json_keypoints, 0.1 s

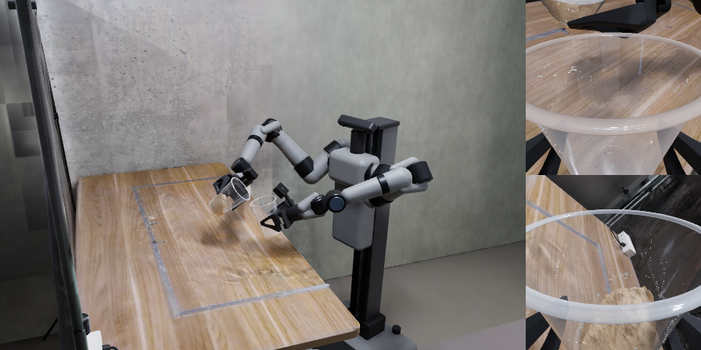R 638 -34 176, 72 68 -15, 52 -39 76, 75. L 530 61 113, 40 -83 -38, -88 -47 9, 76. Base. Camera 1457 1268 827, -56 -75 -34, -80 60 0
{"right": {"points": [551.4, -115.3, 193.6, 612.9, -15.4, 139.7, 662.8, -52.6, 211.8]}, "left": {"points": [482.1, 161.3, 158.7, 488.3, 39.1, 117.4, 572.6, 83.6, 109.3]}, "base": [0.0, 0.0, 0.000]}

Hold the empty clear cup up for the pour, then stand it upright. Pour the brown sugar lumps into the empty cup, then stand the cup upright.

{"right": {"points": [544.8, -110.8, 198.6, 611.9, -15.7, 143.7, 653.9, -46.2, 220.7]}, "left": {"points": [481.5, 162.3, 163.5, 488.1, 41.5, 119.3, 570.2, 85.4, 110.7]}}
